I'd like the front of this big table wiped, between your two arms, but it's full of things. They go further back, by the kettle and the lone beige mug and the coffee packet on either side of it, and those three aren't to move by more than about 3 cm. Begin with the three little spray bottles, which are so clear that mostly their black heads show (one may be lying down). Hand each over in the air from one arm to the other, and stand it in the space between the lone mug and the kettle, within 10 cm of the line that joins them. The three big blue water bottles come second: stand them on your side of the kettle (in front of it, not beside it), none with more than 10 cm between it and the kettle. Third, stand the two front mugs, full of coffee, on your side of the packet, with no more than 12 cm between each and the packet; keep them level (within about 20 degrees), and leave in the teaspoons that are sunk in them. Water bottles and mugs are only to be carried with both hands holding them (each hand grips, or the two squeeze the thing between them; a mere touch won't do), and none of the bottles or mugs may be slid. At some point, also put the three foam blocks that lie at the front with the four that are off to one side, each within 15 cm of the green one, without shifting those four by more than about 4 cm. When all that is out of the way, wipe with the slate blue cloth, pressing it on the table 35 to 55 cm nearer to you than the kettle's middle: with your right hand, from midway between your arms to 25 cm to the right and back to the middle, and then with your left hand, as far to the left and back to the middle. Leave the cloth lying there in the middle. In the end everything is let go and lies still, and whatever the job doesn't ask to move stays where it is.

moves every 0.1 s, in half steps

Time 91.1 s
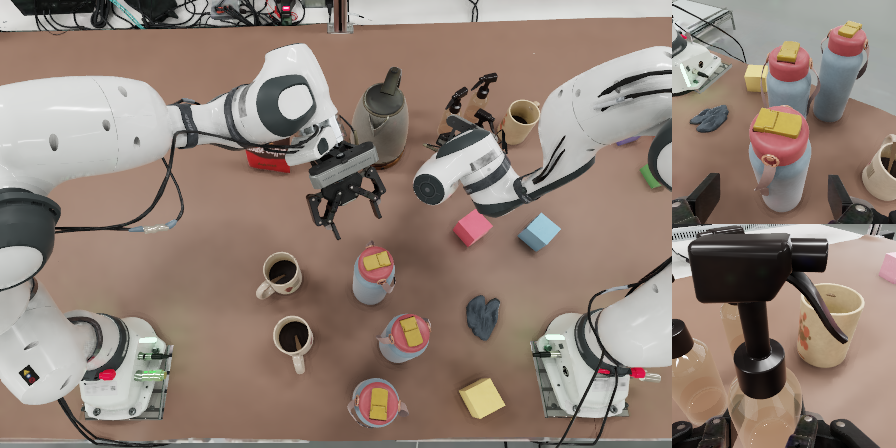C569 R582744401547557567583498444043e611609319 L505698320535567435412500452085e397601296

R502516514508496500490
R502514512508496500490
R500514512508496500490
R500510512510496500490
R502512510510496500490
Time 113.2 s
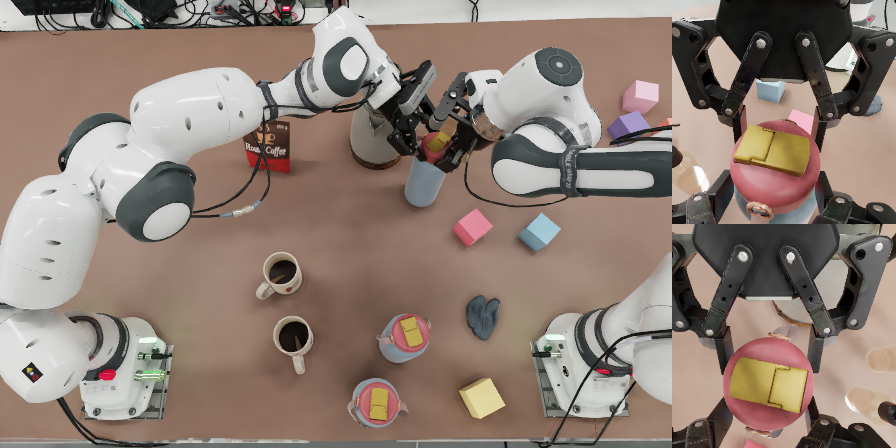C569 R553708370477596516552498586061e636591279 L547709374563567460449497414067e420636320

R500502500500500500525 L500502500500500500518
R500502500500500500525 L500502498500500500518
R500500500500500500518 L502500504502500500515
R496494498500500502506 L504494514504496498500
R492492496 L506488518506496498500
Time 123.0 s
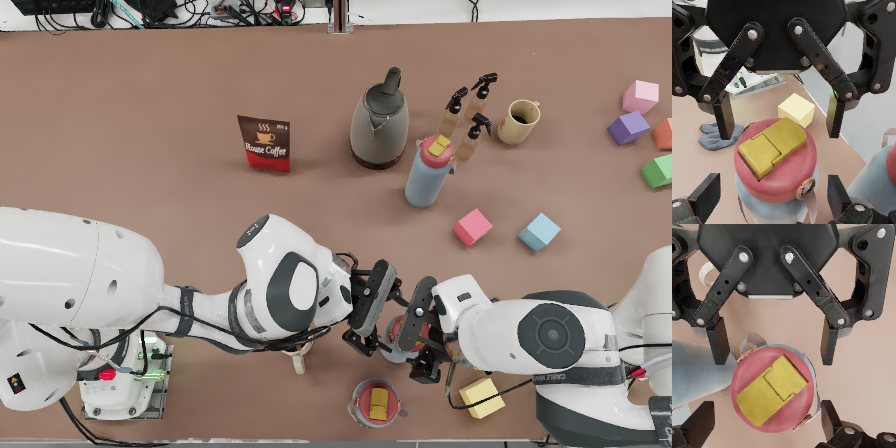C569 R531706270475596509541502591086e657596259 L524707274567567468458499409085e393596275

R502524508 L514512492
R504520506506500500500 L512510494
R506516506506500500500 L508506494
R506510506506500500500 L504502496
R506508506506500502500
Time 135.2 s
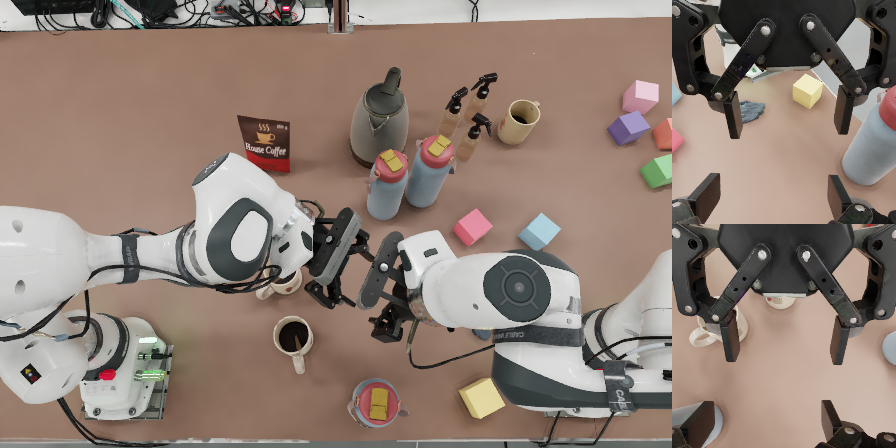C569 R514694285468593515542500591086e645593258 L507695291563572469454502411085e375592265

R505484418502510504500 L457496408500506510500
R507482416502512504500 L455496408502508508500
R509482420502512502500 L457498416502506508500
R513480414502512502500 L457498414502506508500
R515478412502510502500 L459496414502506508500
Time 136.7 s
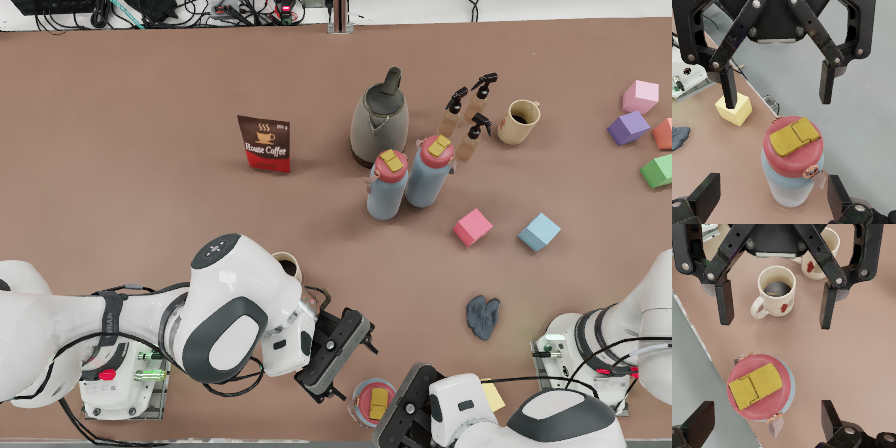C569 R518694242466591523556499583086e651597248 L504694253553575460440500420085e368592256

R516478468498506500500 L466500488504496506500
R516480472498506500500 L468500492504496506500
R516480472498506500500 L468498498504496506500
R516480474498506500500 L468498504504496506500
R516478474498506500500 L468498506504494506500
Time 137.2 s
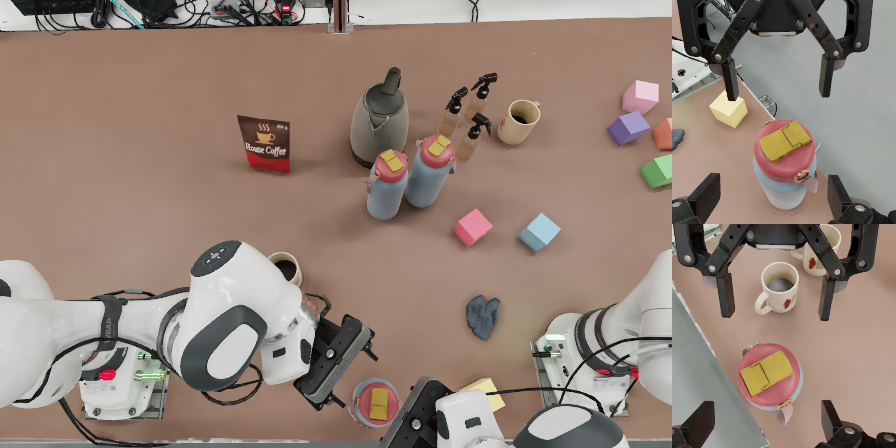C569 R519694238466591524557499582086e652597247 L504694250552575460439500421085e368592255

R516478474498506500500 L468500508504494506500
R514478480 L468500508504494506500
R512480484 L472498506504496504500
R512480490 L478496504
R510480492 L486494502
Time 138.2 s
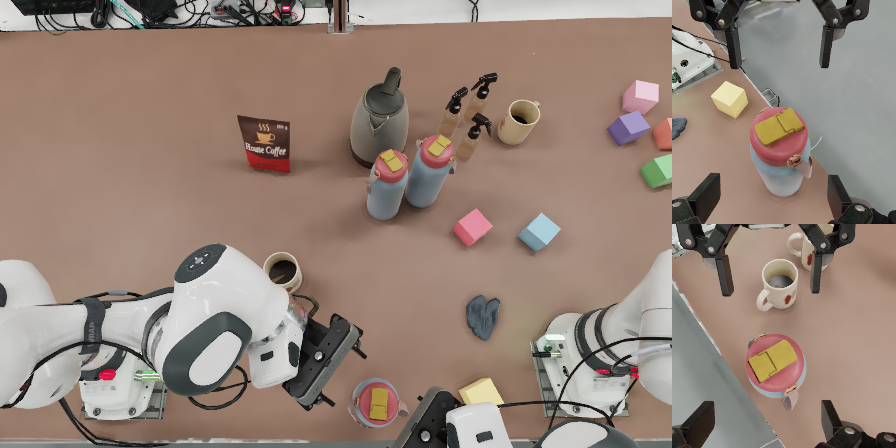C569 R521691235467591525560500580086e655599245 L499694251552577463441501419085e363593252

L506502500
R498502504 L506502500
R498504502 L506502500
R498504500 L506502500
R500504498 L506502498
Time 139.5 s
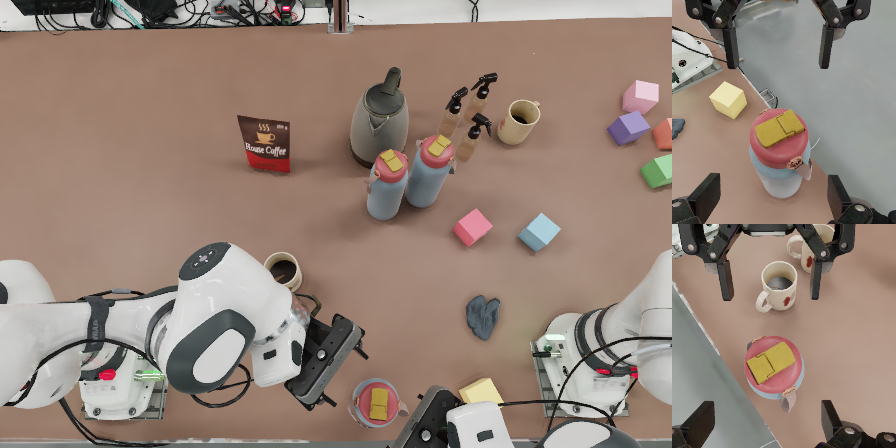C569 R521691235467591525559500580086e655599245 L500694251551577462441499420085e364593253

R500504498
R500504498
R500504498
R500504498
R498510500 L502504498
R496514500 L506510496
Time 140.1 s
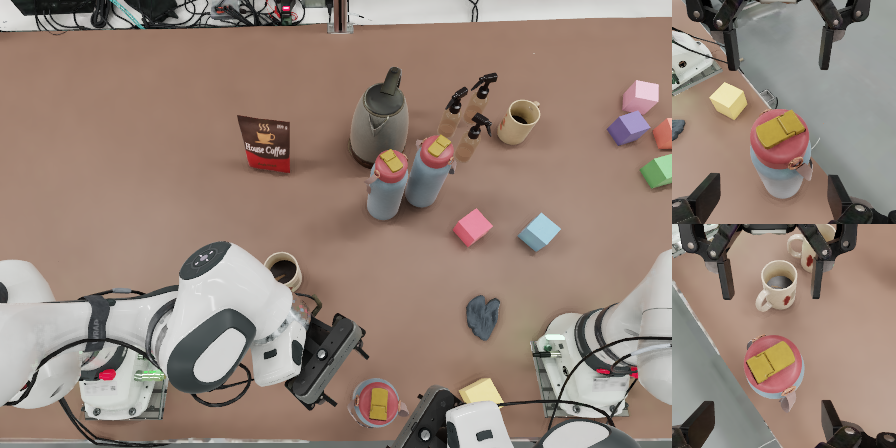C569 R521691235467591525559500580086e655599245 L500694251551577462440500420085e365593254

R490530506 L514524488
R482544512 L524536480
R476556518 L532546472
R472560522 L536548466
R474550520 L534540470
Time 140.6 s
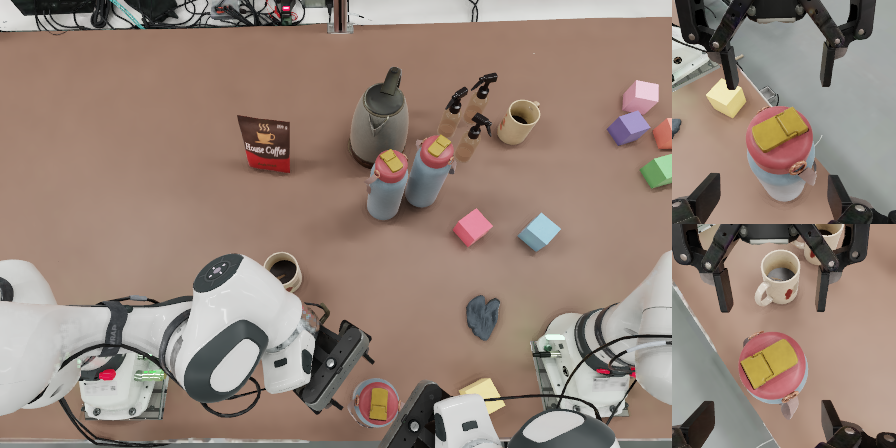C569 R519700236468592523559501581086e650598245 L503701249551578463440501420085e371592257

R476542518 L532534472
R478532518 L528526476
R480522516504500504500 L522518480
R482520516506500504500 L518514480
R484518514506500504500 L514512482
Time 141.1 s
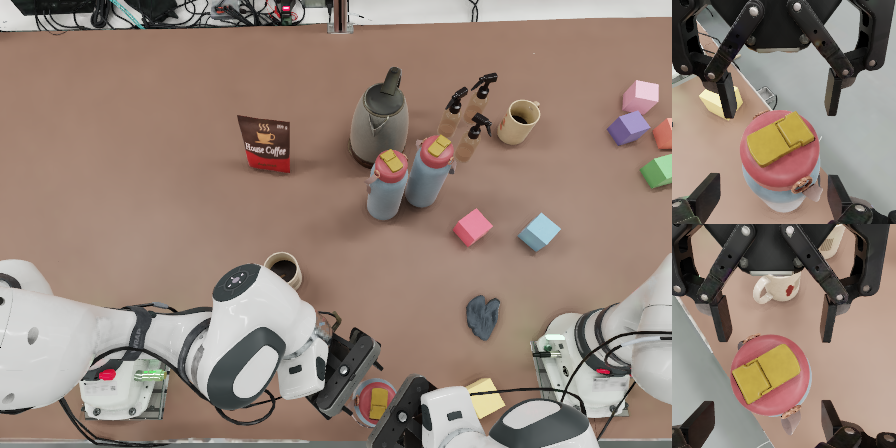C569 R517705238469593521559501581086e644596245 L507706247550578462439500420085e379592262

R484518514506502504500 L514512482
R484514512506502504500 L512510482
R484516514506502504500 L512510482
R484516514506500504500 L512510482
R484512512506500504500 L510508484
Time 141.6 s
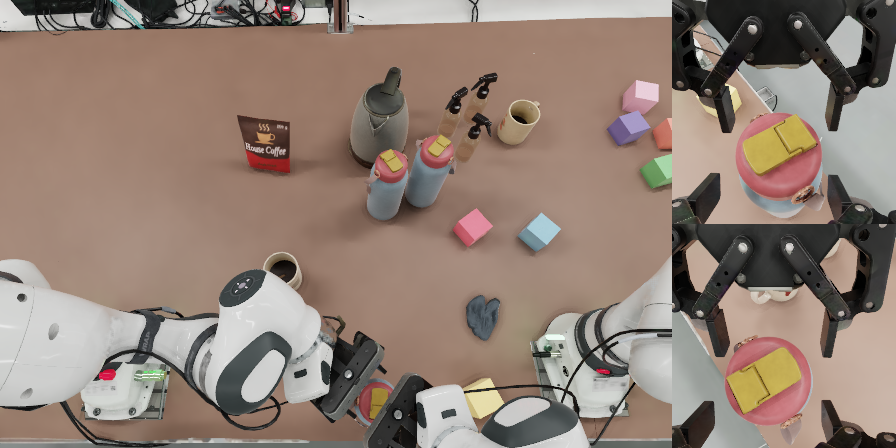C569 R516708239469592522559500581086e641596245 L509708245550578462439500420085e382593264

R488508510504500504500 L508504486
R488504508504500504500 L504500488
R490502508504500506500 L504498490
R490500510506500506500 L502496490
R490500510506502504500 L502496490
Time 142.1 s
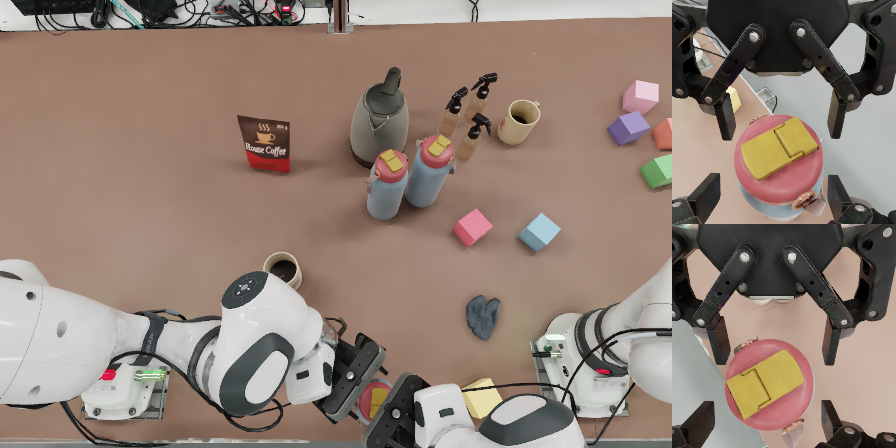C569 R516709239468592522559501581086e640596245 L509709245551577462440500420085e384593265

R494500508504502504500 L500498492
R494500506502500502460 L500498494498498500460
R496500502502500502460 L500498498500498500460
R498500502502500500460 L500500502500500500460
R500502500500500500460 L500500502500500500460
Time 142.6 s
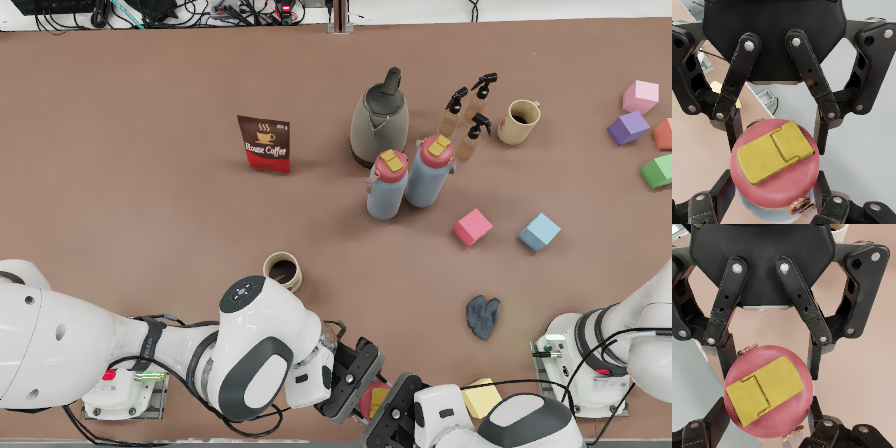C569 R515709240467591524559500581065e640596245 L510708244552577462441500420065e383593264

R502502502500500498460 L498500500498500500460
R502502502500500498460 L500500500498500500460
R502502502500500498460 L500500500498500500460
hold
hold
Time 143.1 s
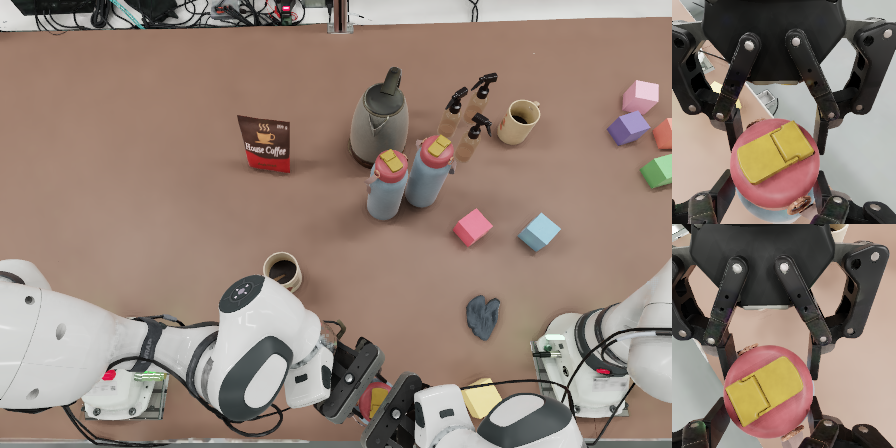C569 R515709240467591524559500581065e640596245 L510708244552577462441500420065e383593264

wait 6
R500496502500500500490 L500496498
R498492504502500502490 L502490498
R496478504 L504476496496500498490
R494464506504500504490 L506462494
R492440508504500504490 L508438494
R490418510506500506490 L508416494494500496490
R486402526506500506490 L504400510494500496490
R480392544506500506490 L498390528494498496490
R471404572506498508490 L491402556496498498490
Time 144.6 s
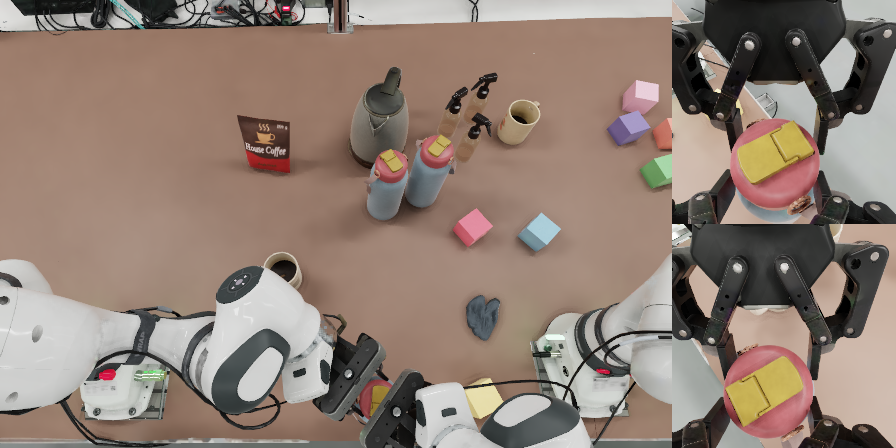C569 R514703242468591525561500579065e642595247 L510703246552576461439501421065e379592262

R467420594506496508490 L485418576496496498490
R469436584504494508490 L487434566496494498490
R467448588504494506490 L485446572496494498490
R467456594504496508490 L485452576494496500490
R467460584504496508490 L485456568494496500490
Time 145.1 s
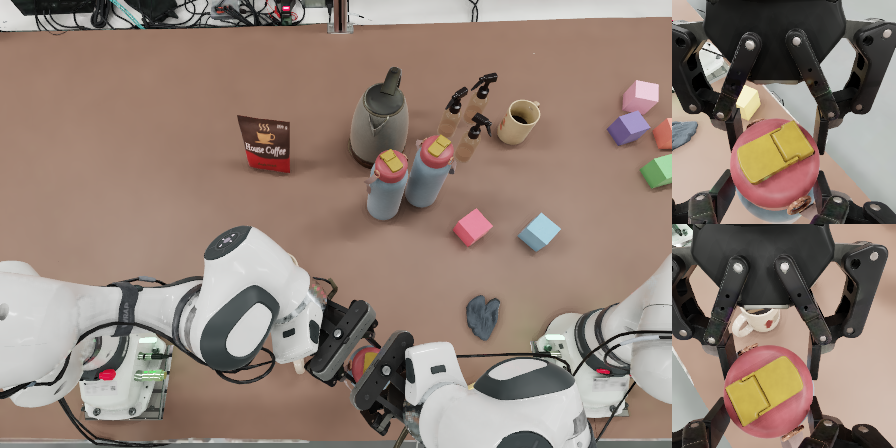C569 R511699256468591525561499580065e642595248 L506698260553576461439501420065e373592260

R465462592504496508490 L483458574494496500490
R461464596504496508490 L481460578494496500490
R463464582502496508490 L481460566496496500490
R459466588502496508490 L477462570
R455468592502496506490 L475462574
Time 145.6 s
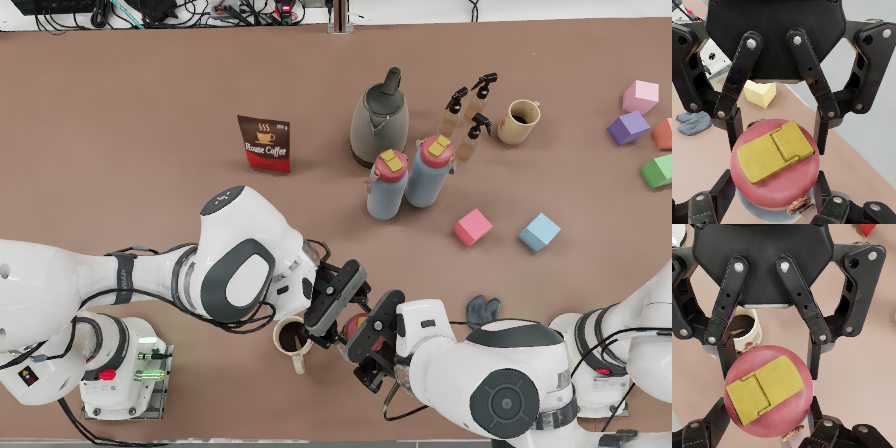C569 R509698270468591526561499580065e639594249 L504698274553575461440502420065e373592262

R457468580502496506490 L475464564
R455468586500496506490 L473464568
R453470589500496506490 L471464572
R457470578500498506490 L475464562
R455470584 L475464568
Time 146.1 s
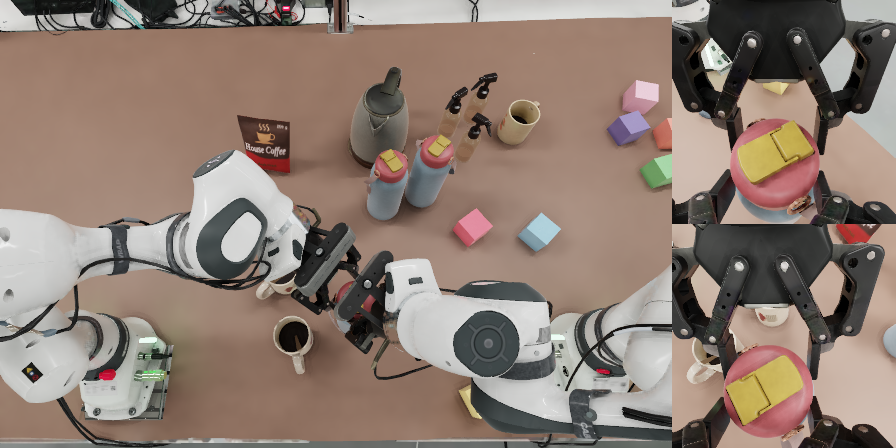C569 R505698285466590527560499580065e634593253 L500698289554575462441501419065e373592264

R455472588 L475466572
R461472578 L479466562
R461474586 L481470570
R463478592 L481472576
R467480582 L487474566
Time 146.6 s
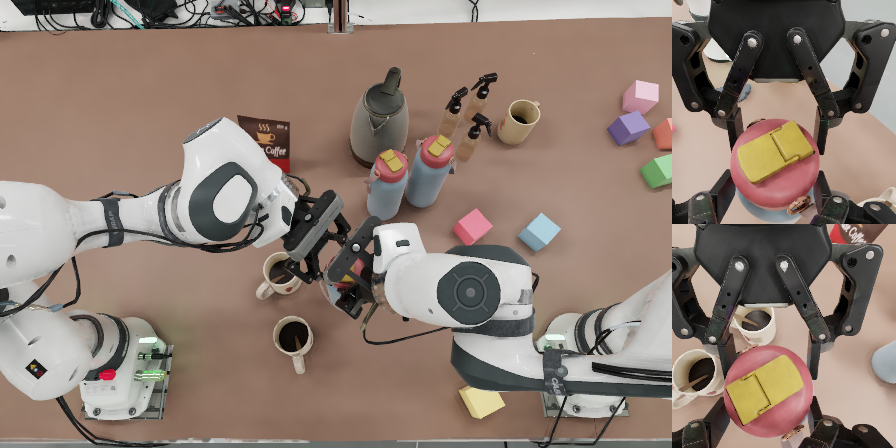C569 R500696299465590527559498581065e629592258 L495696303554575463442502419065e373592266

R467482588 L487476572
R467484594 L487478578496504502490
R469482582 L489478566496504502490
R469482590 L489476574
R469484594 L489478578
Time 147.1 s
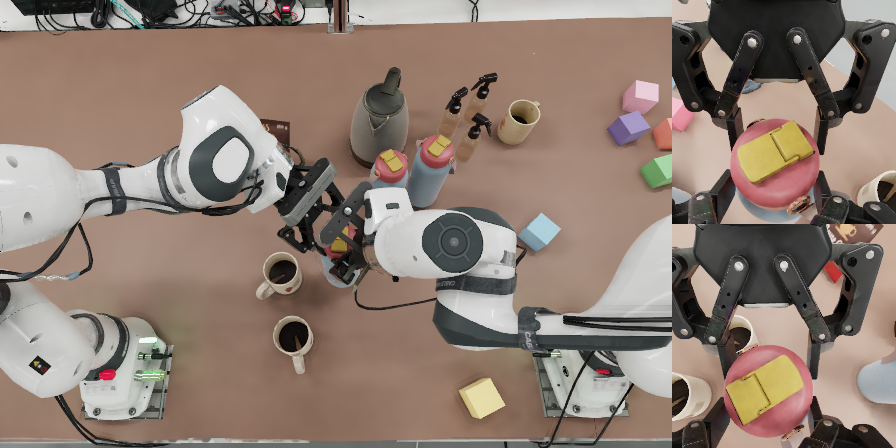C569 R498696313465590527559499581065e623591264 L493696317554575463442502419065e376592273

R471482584 L491476566
R471484590 L491476574
R471484594 L491478578
R473482584 L493476566
R473482590 L493476574
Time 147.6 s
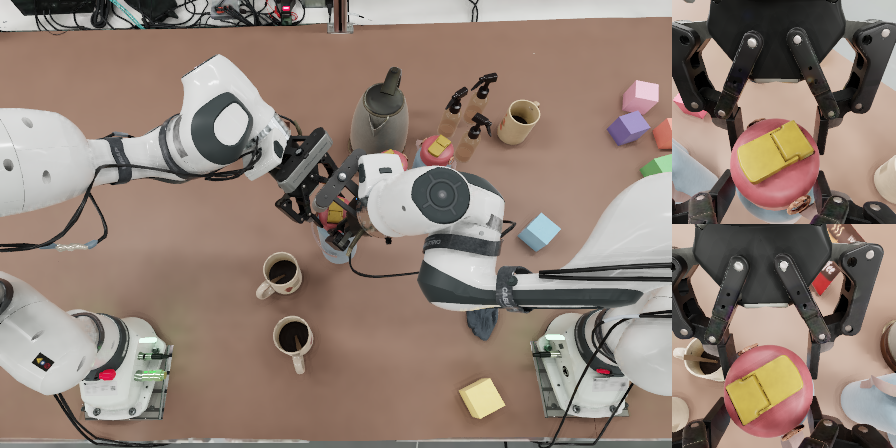C569 R496696327466590527559499581065e619592271 L491697331554575463442502419065e380593280

R473484596 L493476580
R475482584 L495476568
R475484592 L495476574
R477484596 L497476580
R477482584 L497476568
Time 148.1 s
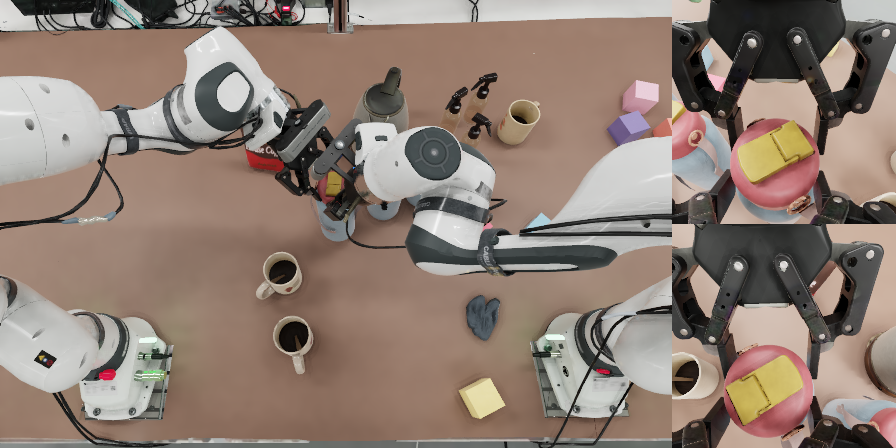C569 R495697342466590527559498581065e615592278 L490697346554575463442502419065e383595289

R481482590 L501476574494502502490
R483484596 L503476578494502502490
R483482582 L505474566494502502490
R487482588 L507474570494502502490
R491484592 L511476574492502502490
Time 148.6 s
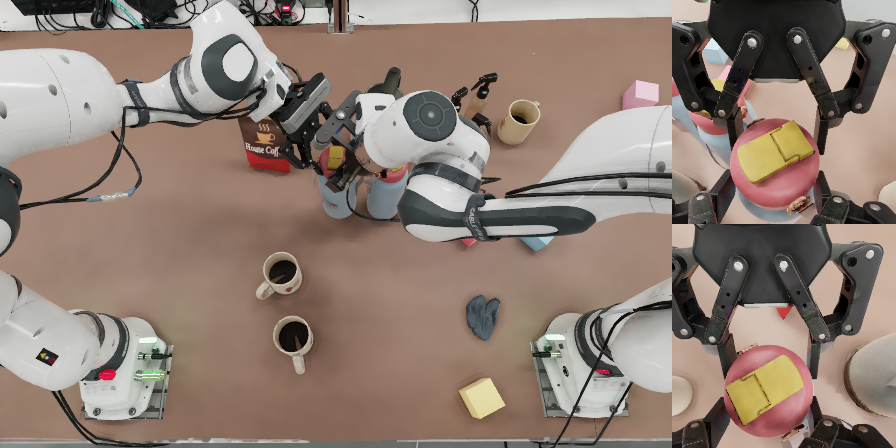C569 R496697357467590528559497581065e612594285 L491697361555575463442503419065e387599299

R489482572496500506490 L509474554492502502490
R493482570496500506490 L513474552492502504490
R495484566496500506490 L515474550492502504490
R493492556496500506490 L514484538492502504490
R490502546496500506490 L510494528492502504490
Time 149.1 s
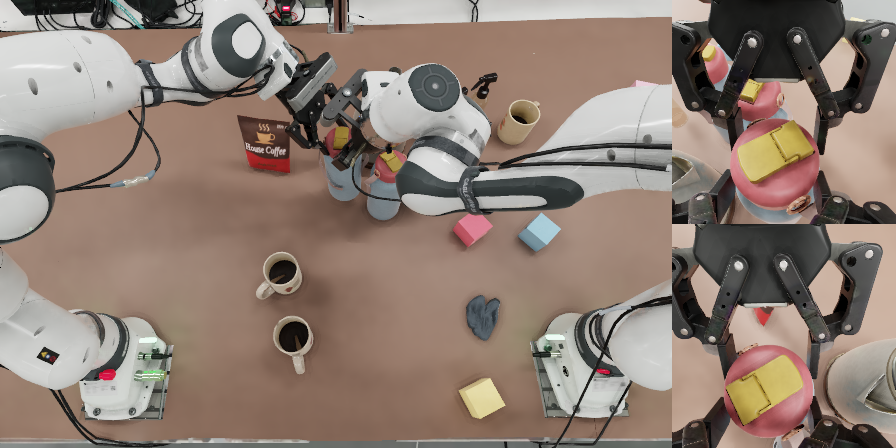C569 R499698368467590528559497580065e610595289 L494699373556575463441504419065e390604308

R484514530496500506490 L504504512492502506490
R480520518496500508490 L498510500492502506490
R476518512496498508490 L496508494494502506490
R478514510498498506490 L496506492494500504490
R480508508498498506490 L498498490
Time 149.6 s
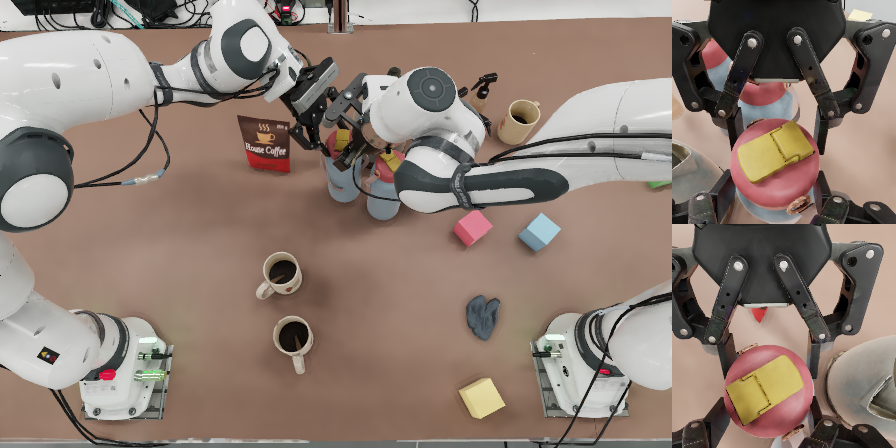C569 R499705370467591526560499580065e608597293 L494706375554575462441501419065e392607312

R480502508 L500494490
R482500508 L502490490
R482498508502498506490 L502490490
R482500508502498506490 L502490490
R482500508502498506490 L502492490
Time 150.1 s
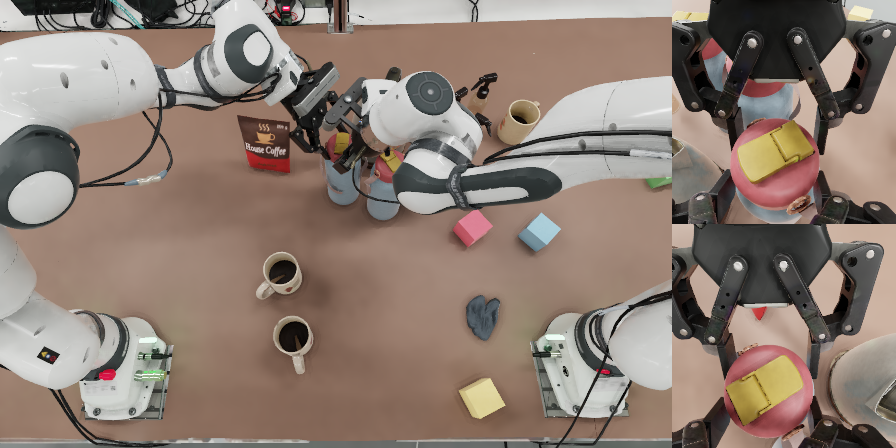C569 R499708371466591525560500580065e607598295 L494709375554575461441500419065e393608313

R482504506 L502494488
R482510506 L502500488
R484512506 L502504488
R484516504 L504508488
R484516504 L504508486
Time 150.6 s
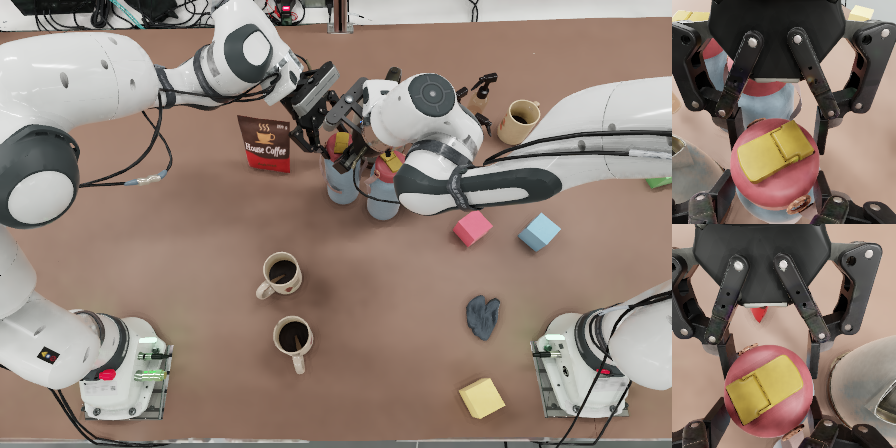C569 R499708371465590526560500580065e607598295 L494709375554575461441501419065e393608313

R484516504 L504508486
R484516502 L504508486
R484516502 L504508486
R484516502 L504508486
R484516502 L504508486
R484516502 L504508486
R484516502 L504508486
R492510500500500500521 L502504492498500500521
R500504498500500500521 L500500500500500500521
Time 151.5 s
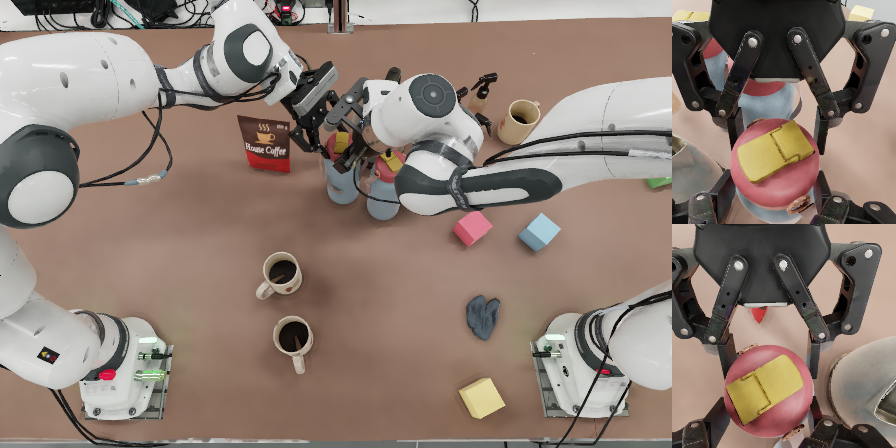C569 R499708371465590526560500580068e607598295 L494709375554575462441501419066e393608313

R500504498500500500521 L500500500500500500521
R500502498500500500515 L498500500500500500517
L494500500498500502505
R500494498 L490498500
R502486496 L490498500
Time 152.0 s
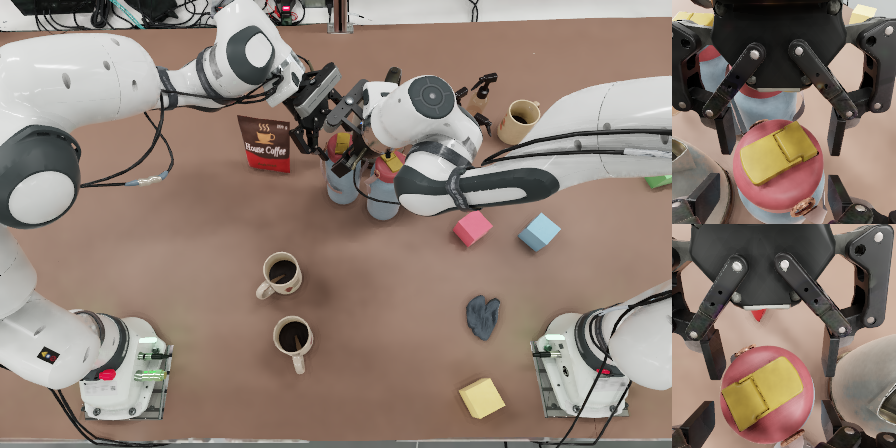C569 R499710371465590526560500580086e607598296 L495709375555575462441502419085e393609313

R504478494 L490498502
R512460488 L490498500
R518442482 L490498500
R528416472 L492498498
R540400462498498498500 L494498496
R542410456 L496498496
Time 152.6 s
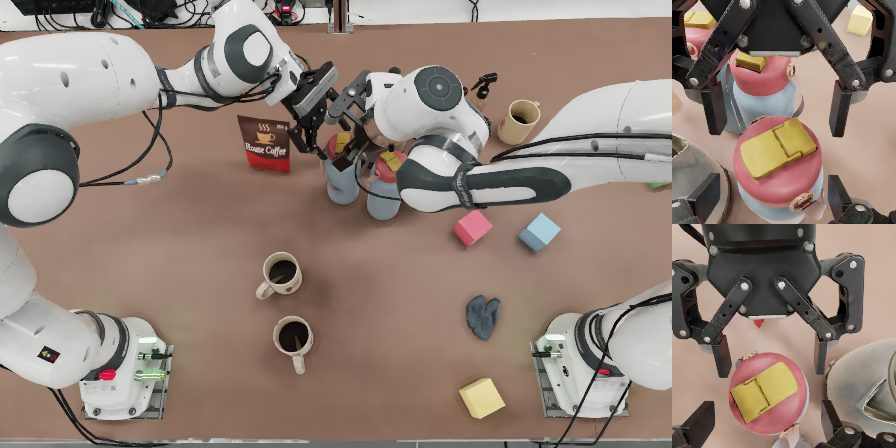C569 R500701371465589527560500580086e609596292 L494709375555574462442501419085e392609314

R533440432494482490500 L494494500
R519474410490468484500 L490490504
R505500396486458480500 L480476512
R493512392484454480500 L470464518
R485510398484454480500 L456446526
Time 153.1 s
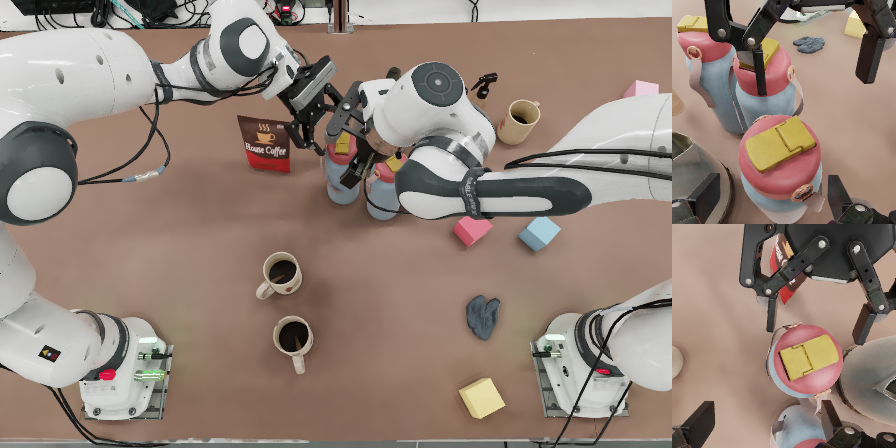C569 R502700358471594517543497590086e612594286 L492706377555574461441501419085e391608314

R479506404486454480500 L444432529
R477496428488464486500 L448440521
R471498432488464486500 L434462499506510506500
R467504434488462486500 L420488479508522510500
R467506442488466486500 L424502469508524510500
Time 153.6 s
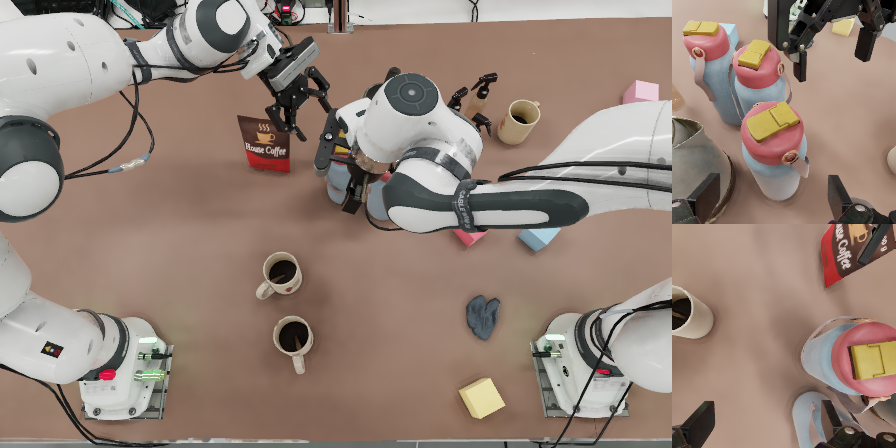C569 R500702346479597508522496598086e610594285 L483699380551575458437499423085e388607313

R461508440488464484500 L420514459512530510500
R459508438490462482500 L415522451514536510500
R463506448492464484500 L425520449512532508500
R459506446494462482500 L423520441514536508500
R457508442496458480500 L419524433516540508500
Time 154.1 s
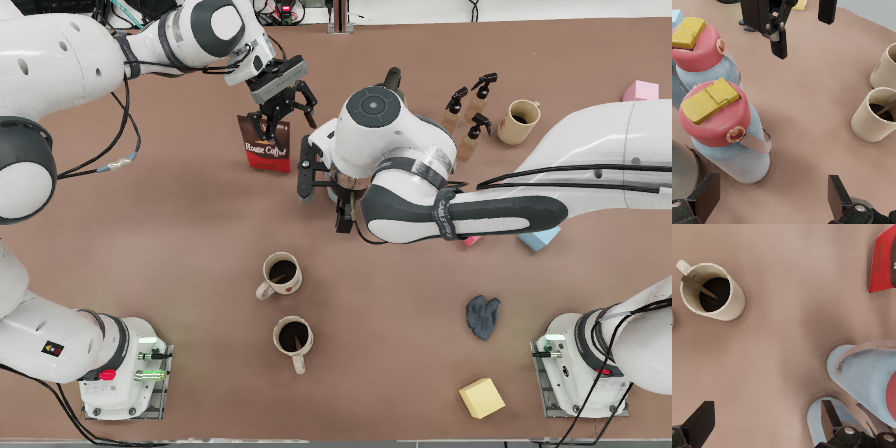C569 R495705336488599502502498600086e605597289 L471704375537580453422499437085e387605312

R465504452496464482500 L433516443514532506500
R459504448496462482500 L437518433514536506500
R457506446498456478500 L439522425516542506500
R449508439500452476500 L441528413520548506500
R443508433500448474500 L445532405522550506500
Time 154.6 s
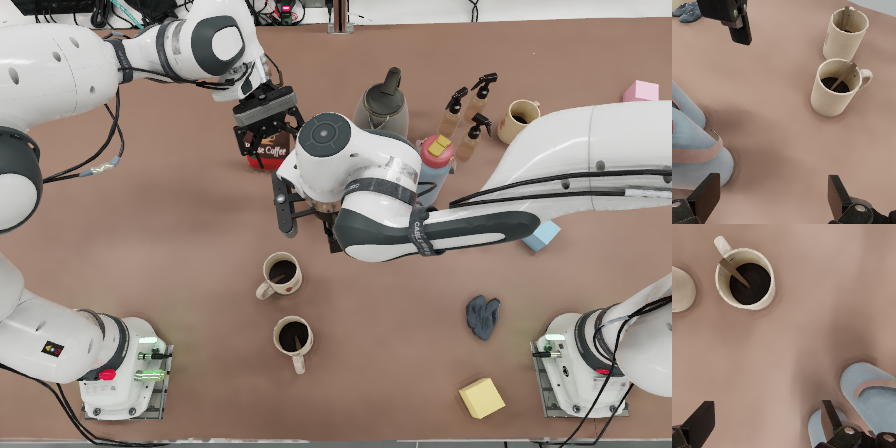C569 R490708327501600503478497597086e598601292 L462709365521585451409499458085e386602307

R437510431502448474500 L455532400524552504500
R437512435502448474500 L463534400524552504500
R437514439504448474500 L473534398526552502500
R439514441504448474500 L479534398526552500500
R454508460502462482500 L481524426522538500500
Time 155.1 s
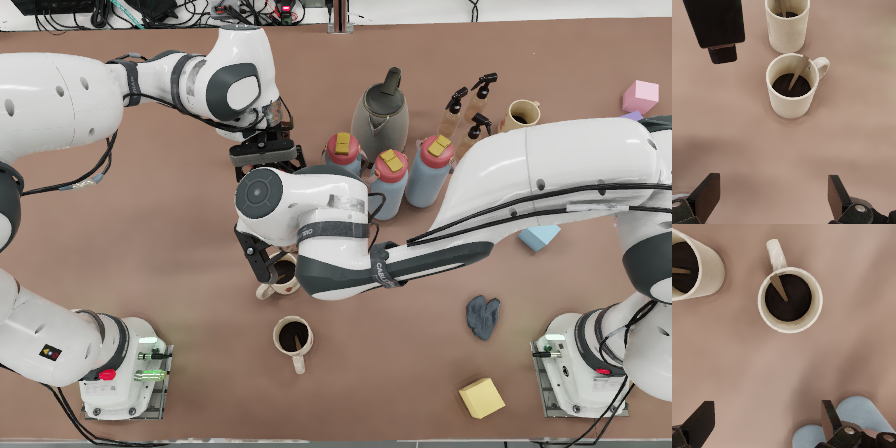C569 R480713316514598511450497586086e585608294 L459716348504590456401499488085e386599299

R456508462502464482500 L487522426520536498500
R458508464504462482500 L491522426522540498500
R466502468504466484500 L491520438518534496500
R458506460506462482500 L501522430520536496500
R454512456508458480500 L505522426520538496500
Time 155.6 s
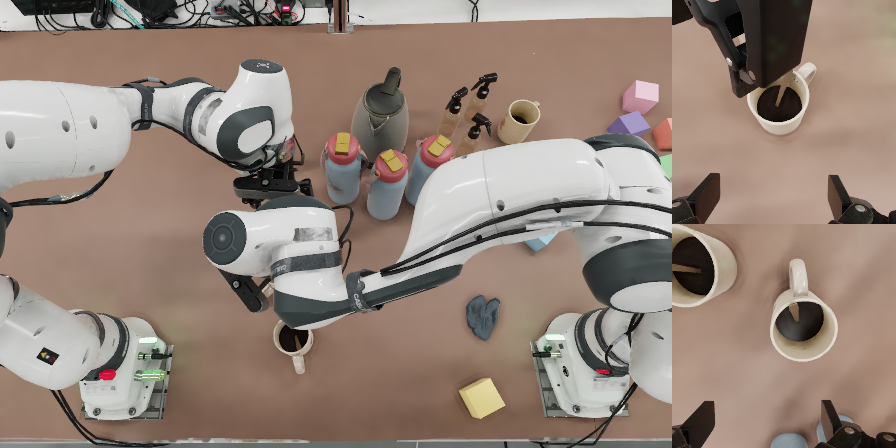C569 R474716311519596520433497574086e576616293 L462721336496593463400499508085e386597293

R451518451512452480500 L507520430520536496500
R445524449514450480500 L507516436518532496500
R445528451514450480500 L501510452516526496500
R448528457514454480500 L494506466514522496500
R462516472510466484500 L488502480510516496500
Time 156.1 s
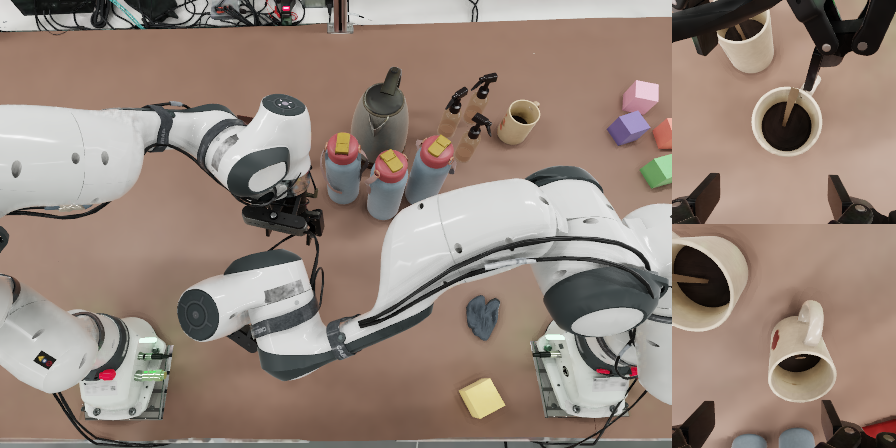C569 R464723302519591537414497552086e567625288 L466725325492595470403499523085e388596289

R466512480510470486500 L484500490510510496500
R472506486508472486500 L482498496508508496500
R476502488508474488500 L482496498508506496500
R482500486506480488500 L482494496508506496500
R484498486506482490500 L482494498508506496500
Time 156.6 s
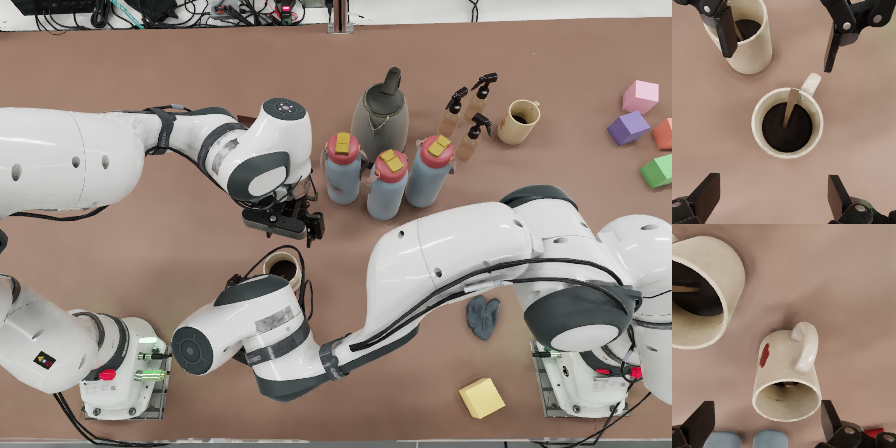C569 R460727300516588545408497539086e562630285 L466725325492595471403500526085e387596288

R486498488506484490500 L482494496508504498500
R488496490504484490500 L486494496506502498500
R488496490504486490500 L490496498
R488498488506486492500
R488496490504486492500
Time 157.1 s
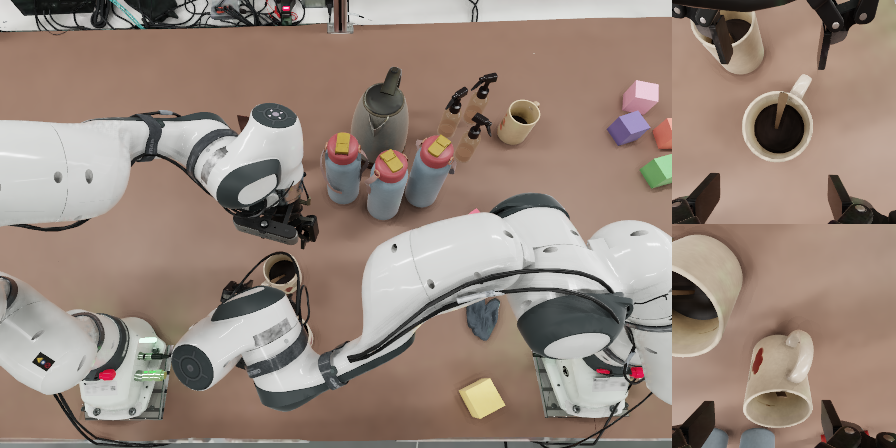C569 R457729299514586549405498532086e560632283 L463724324492596475404499527085e385594284

R492494490504490492500 L506504502
R494492492502492492500 L508504500
R496488494500494494500 L508504500
R498488496500496494500 L508504500
R498486496500496494500 L508504500
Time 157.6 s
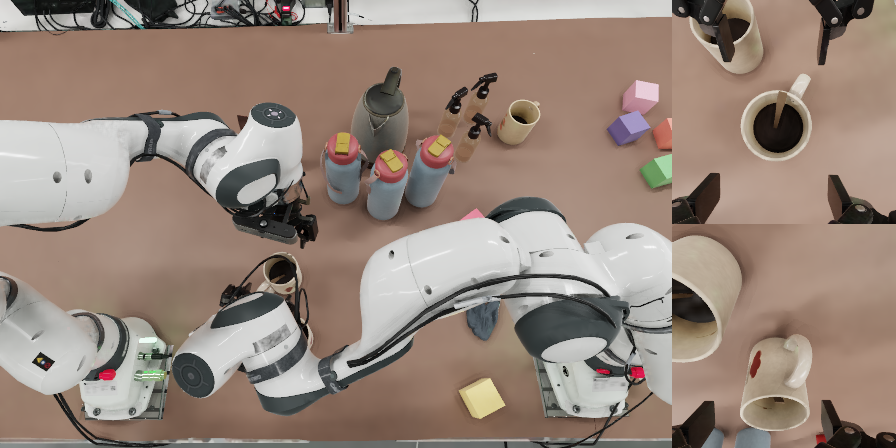C569 R457730298514585551404498529086e560633282 L463724324492596475404500527085e385594284

R498486496500496494500 L508504500
R500488494500496494500 L508504500
R502494494 L508504500
R502498496 L508504500
R502502498 L508502500
